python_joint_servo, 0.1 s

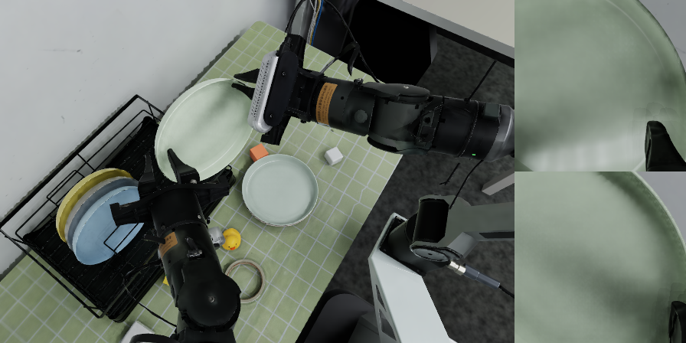R joints 13 62 -45 -55 13 21, 363 -265 392, 92 3 -38, 24 -81 54, 4. L joints -53 106 -80 -77 -20 -101, 393 -112 359, 81 -53 -27, 58 79 18, 22. Camera 179 -13 773, 21 -35 -91, -84 -55 2
right.servo_j([0.228, 1.088, -0.787, -0.953, 0.233, 0.371])
right.gripper.move(0.004)
left.servo_j([-0.932, 1.851, -1.398, -1.345, -0.351, -1.770])
left.gripper.move(0.022)

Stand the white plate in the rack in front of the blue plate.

right.servo_j([0.233, 1.088, -0.787, -0.977, 0.239, 0.397])
right.gripper.move(0.000)
left.servo_j([-0.922, 1.855, -1.401, -1.343, -0.334, -1.756])
left.gripper.move(0.000)
